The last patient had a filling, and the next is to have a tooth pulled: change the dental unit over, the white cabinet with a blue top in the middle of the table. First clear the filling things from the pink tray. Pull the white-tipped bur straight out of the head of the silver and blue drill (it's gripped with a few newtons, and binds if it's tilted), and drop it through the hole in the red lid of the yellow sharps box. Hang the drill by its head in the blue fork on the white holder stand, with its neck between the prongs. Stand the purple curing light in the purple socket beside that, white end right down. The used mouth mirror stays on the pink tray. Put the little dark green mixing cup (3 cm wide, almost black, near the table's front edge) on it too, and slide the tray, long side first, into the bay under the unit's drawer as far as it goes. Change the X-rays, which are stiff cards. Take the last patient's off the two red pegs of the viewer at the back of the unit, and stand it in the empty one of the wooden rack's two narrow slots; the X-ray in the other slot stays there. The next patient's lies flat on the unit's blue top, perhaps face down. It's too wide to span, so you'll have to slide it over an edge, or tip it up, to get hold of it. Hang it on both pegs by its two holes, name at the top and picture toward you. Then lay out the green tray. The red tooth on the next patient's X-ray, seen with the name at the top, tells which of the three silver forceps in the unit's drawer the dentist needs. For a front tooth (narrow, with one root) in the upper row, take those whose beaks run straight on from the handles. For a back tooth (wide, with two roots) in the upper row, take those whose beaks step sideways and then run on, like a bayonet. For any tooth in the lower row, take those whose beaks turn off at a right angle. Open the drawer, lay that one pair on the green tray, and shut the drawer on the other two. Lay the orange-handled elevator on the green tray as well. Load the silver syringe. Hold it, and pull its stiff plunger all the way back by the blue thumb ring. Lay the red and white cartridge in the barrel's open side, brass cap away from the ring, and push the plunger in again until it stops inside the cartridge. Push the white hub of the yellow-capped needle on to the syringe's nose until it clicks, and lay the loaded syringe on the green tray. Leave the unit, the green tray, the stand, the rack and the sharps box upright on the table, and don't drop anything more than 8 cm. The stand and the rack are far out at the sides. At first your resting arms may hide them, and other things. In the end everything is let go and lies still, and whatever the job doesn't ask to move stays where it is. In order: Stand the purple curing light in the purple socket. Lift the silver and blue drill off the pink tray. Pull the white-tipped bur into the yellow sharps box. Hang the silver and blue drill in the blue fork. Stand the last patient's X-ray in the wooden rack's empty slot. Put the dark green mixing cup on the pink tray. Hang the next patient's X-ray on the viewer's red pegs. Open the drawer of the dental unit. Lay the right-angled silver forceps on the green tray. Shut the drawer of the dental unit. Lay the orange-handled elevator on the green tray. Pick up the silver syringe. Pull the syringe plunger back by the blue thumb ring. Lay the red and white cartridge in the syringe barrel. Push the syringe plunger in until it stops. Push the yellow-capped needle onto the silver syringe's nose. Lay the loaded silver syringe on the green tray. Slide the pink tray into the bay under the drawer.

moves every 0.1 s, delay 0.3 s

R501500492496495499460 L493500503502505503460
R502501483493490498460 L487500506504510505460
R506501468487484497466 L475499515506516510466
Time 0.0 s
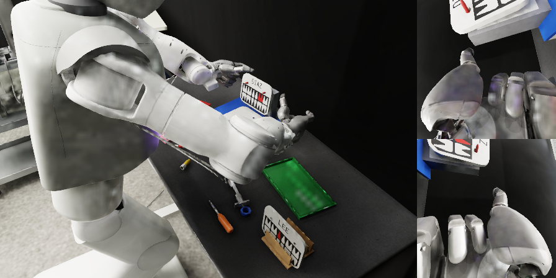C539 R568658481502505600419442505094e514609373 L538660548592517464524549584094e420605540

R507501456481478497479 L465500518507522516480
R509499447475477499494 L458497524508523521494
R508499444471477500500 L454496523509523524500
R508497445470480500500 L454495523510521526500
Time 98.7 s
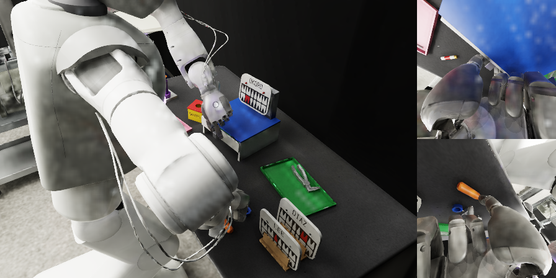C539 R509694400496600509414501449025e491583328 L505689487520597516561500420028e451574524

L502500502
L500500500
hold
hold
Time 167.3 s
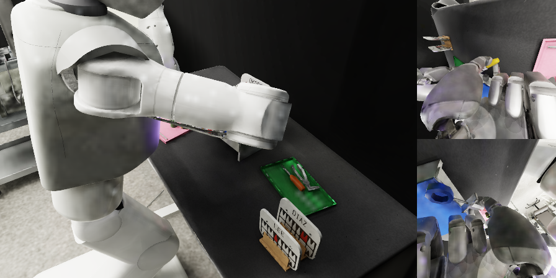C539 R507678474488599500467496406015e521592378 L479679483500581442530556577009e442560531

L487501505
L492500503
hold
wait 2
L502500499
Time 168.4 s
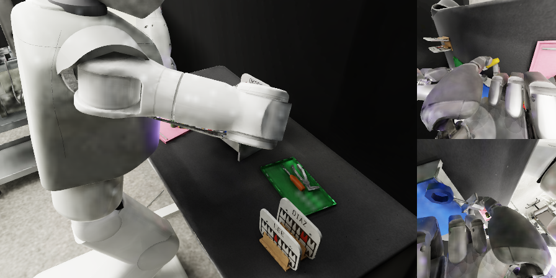C539 R507678474488599500467496406015e521592378 L476679484500581442530555577009e441560532

L502500499
L502500499
L503500499
L503500499
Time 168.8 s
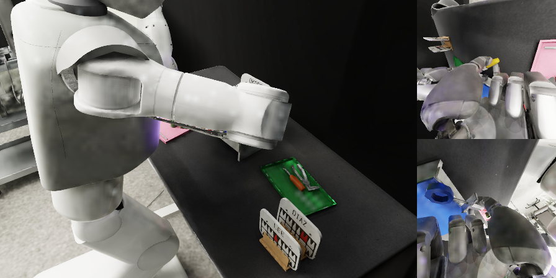C539 R507678474488599501467496406015e521592378 L477679484500581442530555578009e441560532

L503500499
L503500498
hold
L501500499
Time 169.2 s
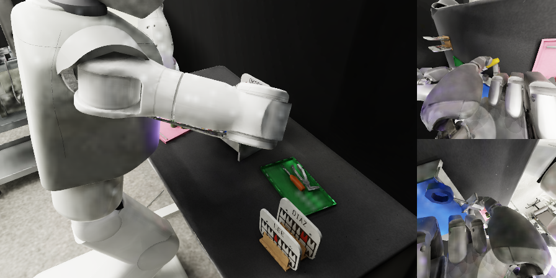C539 R507678474488599501467497406015e521592378 L478679483500581442530556577009e442560531

L502500499
L502500499
L502500499
L502500499
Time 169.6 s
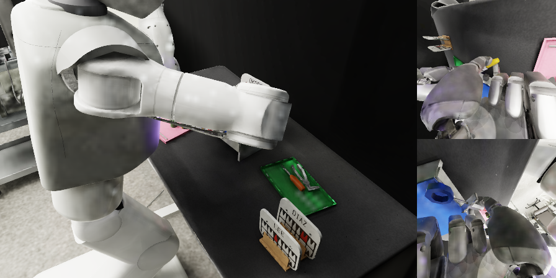C539 R507678474488599501467496406015e521592378 L479679483500581442530555578009e442561531

L502500499
L502500499
L502500499
L503500499
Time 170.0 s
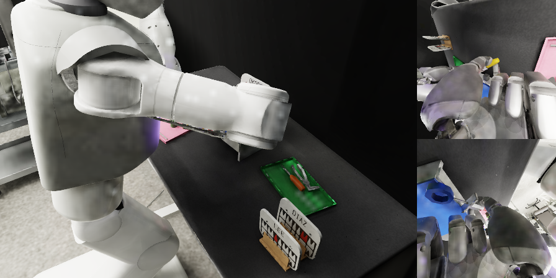C539 R507678474488599500467496406015e521592378 L480679483499581442530556578009e443561531

L503499498
L500500500
R498499500
hold
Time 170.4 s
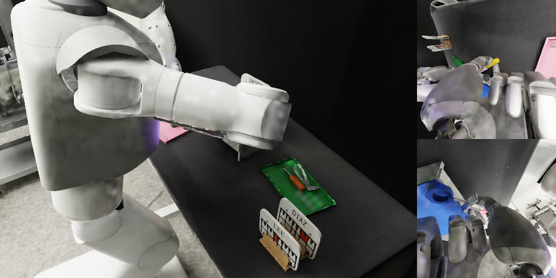C539 R507679474488599500467496406015e521592378 L480679483499581442529556578009e443561530

hold
hold
L500499500
L499498500
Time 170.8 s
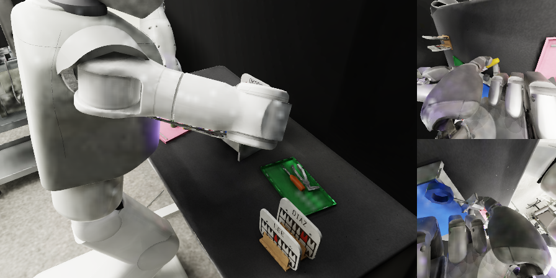C539 R507678474488599500467496406015e521592378 L480679483499581442530556578009e443561530

hold
L499499500
hold
L499499500
L499500500
L499500500
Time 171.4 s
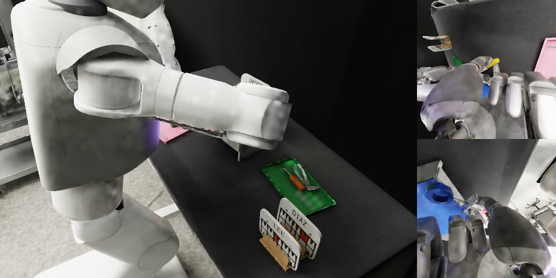C539 R507678474488599501467496406015e521592378 L480678483499581442530556578009e442560531

L498500500
L498500501
hold
L498500500
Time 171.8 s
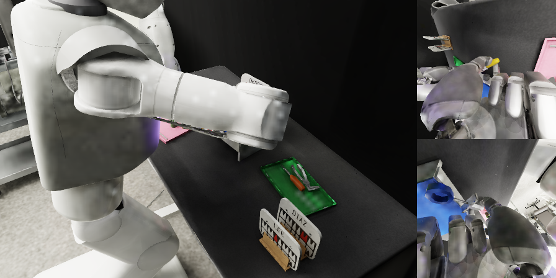C539 R507678474488599501467496406015e521592378 L479678483500581442530556578009e442560531

L498500500
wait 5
L499501500
L499501501
L499501501
hold
L499501500
L499501501
